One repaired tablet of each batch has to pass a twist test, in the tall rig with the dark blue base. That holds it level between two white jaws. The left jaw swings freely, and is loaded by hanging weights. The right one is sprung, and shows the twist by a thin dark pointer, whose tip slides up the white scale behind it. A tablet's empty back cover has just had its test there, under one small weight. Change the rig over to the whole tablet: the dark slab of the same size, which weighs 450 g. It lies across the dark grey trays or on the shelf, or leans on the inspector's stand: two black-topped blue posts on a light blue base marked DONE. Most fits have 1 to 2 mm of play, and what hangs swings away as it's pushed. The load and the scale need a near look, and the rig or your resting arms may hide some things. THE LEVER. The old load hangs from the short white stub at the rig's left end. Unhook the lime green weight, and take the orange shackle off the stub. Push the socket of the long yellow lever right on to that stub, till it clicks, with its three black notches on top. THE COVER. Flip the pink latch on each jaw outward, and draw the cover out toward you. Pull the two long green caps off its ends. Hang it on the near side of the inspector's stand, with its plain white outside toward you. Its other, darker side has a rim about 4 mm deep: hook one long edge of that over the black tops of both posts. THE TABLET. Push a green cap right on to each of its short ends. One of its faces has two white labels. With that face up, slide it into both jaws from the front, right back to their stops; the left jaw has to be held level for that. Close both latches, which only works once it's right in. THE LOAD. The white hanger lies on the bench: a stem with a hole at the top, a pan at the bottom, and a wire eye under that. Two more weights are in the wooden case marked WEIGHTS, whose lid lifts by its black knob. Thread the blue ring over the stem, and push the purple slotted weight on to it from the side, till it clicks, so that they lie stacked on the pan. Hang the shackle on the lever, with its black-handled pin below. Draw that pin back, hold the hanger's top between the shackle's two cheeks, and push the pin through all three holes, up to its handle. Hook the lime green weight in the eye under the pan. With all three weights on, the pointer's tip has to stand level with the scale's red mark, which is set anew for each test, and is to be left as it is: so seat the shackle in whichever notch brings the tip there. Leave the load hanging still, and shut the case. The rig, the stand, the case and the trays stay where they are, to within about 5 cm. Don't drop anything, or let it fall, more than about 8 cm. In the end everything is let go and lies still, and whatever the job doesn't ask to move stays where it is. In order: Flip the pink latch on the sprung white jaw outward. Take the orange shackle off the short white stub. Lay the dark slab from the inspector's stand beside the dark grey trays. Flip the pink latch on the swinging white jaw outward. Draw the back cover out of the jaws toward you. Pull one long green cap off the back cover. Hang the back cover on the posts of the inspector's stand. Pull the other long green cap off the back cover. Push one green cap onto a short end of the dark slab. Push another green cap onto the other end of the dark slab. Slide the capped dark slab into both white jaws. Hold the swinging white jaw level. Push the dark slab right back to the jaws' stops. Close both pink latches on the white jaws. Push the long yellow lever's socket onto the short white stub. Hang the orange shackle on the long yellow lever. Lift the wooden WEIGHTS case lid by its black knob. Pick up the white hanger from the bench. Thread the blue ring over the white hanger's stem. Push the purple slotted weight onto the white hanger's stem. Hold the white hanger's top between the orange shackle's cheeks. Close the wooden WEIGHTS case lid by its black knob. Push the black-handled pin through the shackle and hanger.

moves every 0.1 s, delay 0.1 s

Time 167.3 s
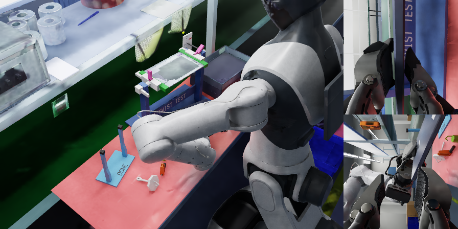C544 R561731519402499481499600500034e694696527 L521743496500525597521595476009e482668400

L511493507507504504492
L510494507506503504492e503511499
L510493507506503503492e504511496
L508494505505503502492
L506495505504503503492
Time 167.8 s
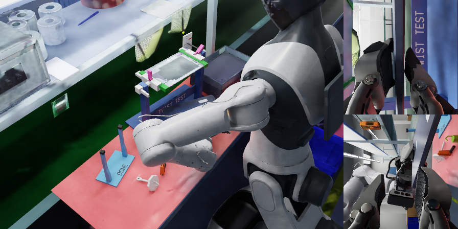C544 R561731519402499481499600500034e694696527 L526741499504515599512598485009e483673401

L506494505505502503492
L506494505504502501492
L506495504503502501492
L506494504504502502492e503506496
L506495504504502501492e504507495
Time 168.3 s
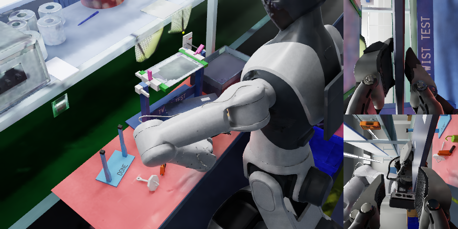C544 R561731519402499481499600500034e694696527 L528740500507510599506599490009e483675402

L504496503503501501492
L504495503503501501492
L505494504503502501492
L505494504503502501492
L505494504504502501492
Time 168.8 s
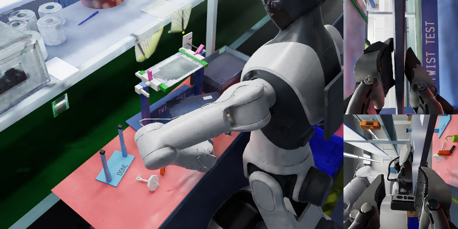C544 R561731519402499481499600500034e694696527 L530739501509507599503600493009e484677402

L505495504504502501492
L505495504503501501492e503506496
L505495504503501501492e504506495
L505495503503501501492
L504495502503501501492
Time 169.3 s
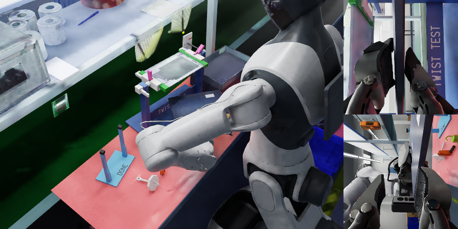C544 R561731519402499481499600500034e694696527 L531738503512503599500600497009e485680401

L503495502
L502496502
L502496502
L502496502
L502497501
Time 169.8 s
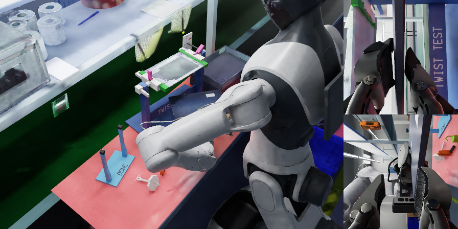C544 R561731519402499481499600500034e694696527 L532738503512501599499600499009e485680401

L501498501
hold
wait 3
R495504499
R491509498500499499500
R489511497
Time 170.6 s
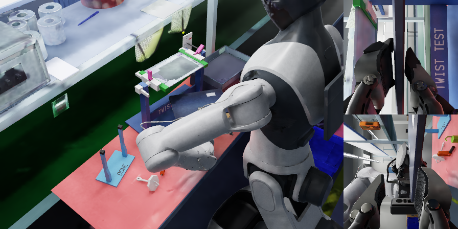C544 R560732519402500481500600500034e694697527 L532737503512500599499600500009e485680402

R489510498
R489510498501499500500
R492507498
R490503498
R487501496 Le502501494
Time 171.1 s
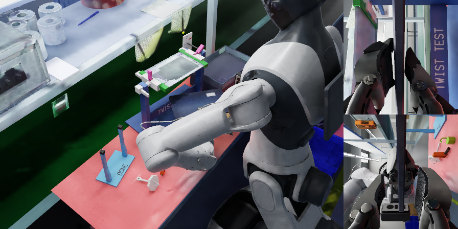C544 R556736518402501479500600501034e690704526 L532737503512500599499600500009e485680401

R485500495 Le503501493
R484499495 L499501498
R487500496
R487499496
R486500496
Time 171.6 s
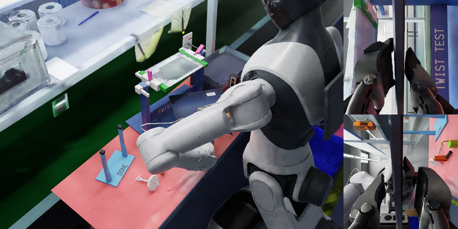C544 R549736517402501479501600501034e685710524 L532737503512500599500600500009e485681400

R485499496
R484500496
R488500496
R489499496
R488500496
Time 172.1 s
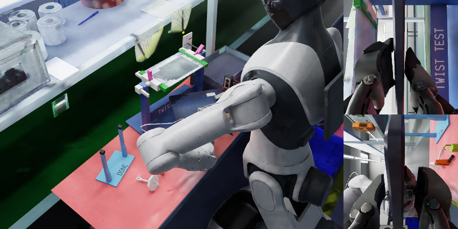C544 R543737516402501479500600501034e681715522 L532737503512500599500600500009e486681400

R491500497499500500466
R496500498499500500466e497504494 Le502501495
R499500498500500500479 Le502501495
R500501499500500500493
R500501499500500500493
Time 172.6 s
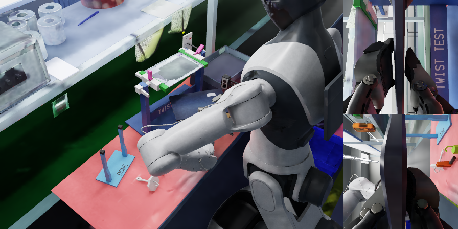C544 R540736515402500479500600500009e679717521 L532737503512500599499600500009e486681399

R500501499500500500493
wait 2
L500500501500501500528
L500500501500501500528
L499501500500500501522
R499496500 L499503499499499501505
R499496500 L499503499
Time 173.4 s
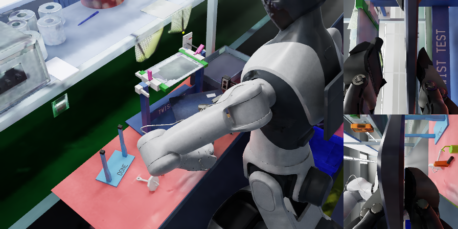C544 R540738515402501480501600501009e679717520 L532736503513500599499600500035e486681399

R499496500
R499497500
R500498500
hold
L499501493
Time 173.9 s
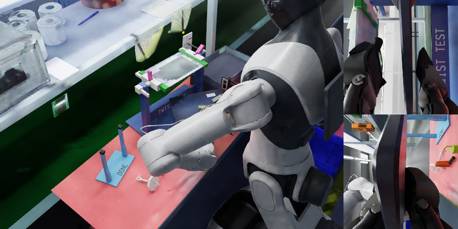C544 R540737515402501480501600501009e679717520 L532736503513500599499600500036e486681398

L498501488
L499501485
L500500485
L500500487
L500500487
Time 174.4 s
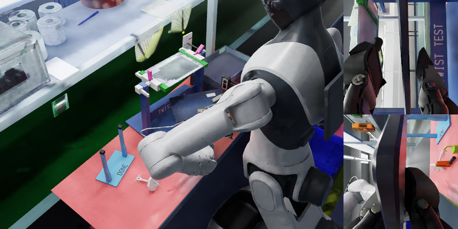C544 R540737515402501479500600501009e679717520 L531737498512500599499600500036e487679394

L499500486e507496484
L499501485e508496483
L498500485
L499500488
R505501503500502499492 L495497491499500497500
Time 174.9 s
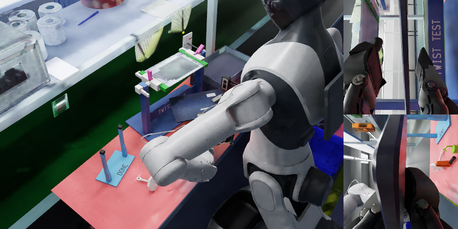C544 R540737515402501479500600500009e679717520 L531737491512500599499600500036e489677388

R510502506500505499492 L492494493499500494500
R513504507500507499492 L488491494499499494500
R514505506499507498492 L489492494499499494500
R514504506499507498492 L489492494499499494500
R513503506500506498492 L490493495499499495500e507490486
